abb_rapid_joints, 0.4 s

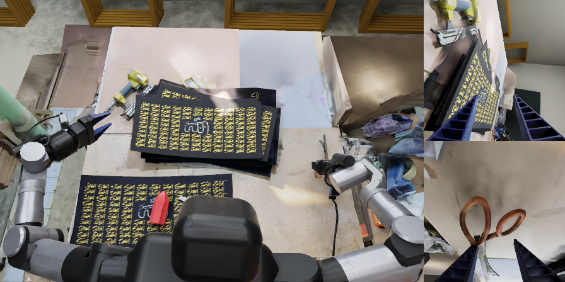R joints -55 -88 73 -92 -75 33 117, 459 -436 41, 41 -3 -91, -7 100 -6, 52. L joints -14 65 5 -70 130 53 77, 514 400 199, 79 -53 -32, 26 -19 95, 55. Camera 3 -20 1156, 42 3 -90, 7 -100 0
T_ROB_R: MoveAbsJ [-55.2,-87.8,72.6,-92.4,-74.7,33.1,117.3], vmax, fine, tool0;
T_ROB_R: g_MoveTo 52.1;
T_ROB_L: MoveAbsJ [-14.2,65.1,4.5,-69.6,130.2,53.0,76.6], vmax, fine, tool0;
T_ROB_L: g_MoveTo 55.5;

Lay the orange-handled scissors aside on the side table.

T_ROB_R: MoveAbsJ [-53.9,-85.5,73.4,-90.3,-73.0,31.2,117.9], vmax, fine, tool0;
T_ROB_R: g_MoveTo 75.4;
T_ROB_L: g_MoveTo 56.9;
